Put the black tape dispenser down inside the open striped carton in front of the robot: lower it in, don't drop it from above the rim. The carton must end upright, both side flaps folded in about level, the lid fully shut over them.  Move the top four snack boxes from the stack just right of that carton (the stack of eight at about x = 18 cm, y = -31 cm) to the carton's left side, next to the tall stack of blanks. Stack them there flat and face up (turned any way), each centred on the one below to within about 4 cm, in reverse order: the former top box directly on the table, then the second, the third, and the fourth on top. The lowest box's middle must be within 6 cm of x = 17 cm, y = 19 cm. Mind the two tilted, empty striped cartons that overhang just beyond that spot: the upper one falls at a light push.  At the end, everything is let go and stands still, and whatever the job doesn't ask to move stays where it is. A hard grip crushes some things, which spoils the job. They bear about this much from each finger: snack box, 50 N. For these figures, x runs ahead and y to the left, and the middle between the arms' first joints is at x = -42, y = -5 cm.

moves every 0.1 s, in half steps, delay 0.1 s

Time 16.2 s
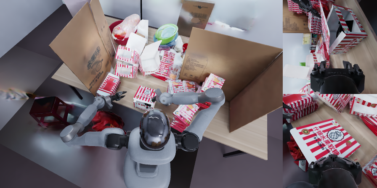C561 R519824415471585543582499557000e621714363 L461816428571547553460588476056e376753306

R489548485
R494548489
R501528496
R500510500 Le499490506
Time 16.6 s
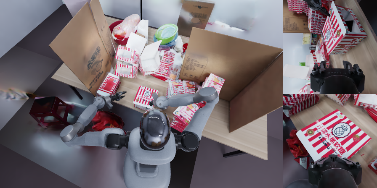C561 R516833411473587542583499555000e616719368 L461817428571547553460588476056e376753306

R505480505500502500500 Le497490505
R508460508500504500500
R509444514502506500500
R507442514
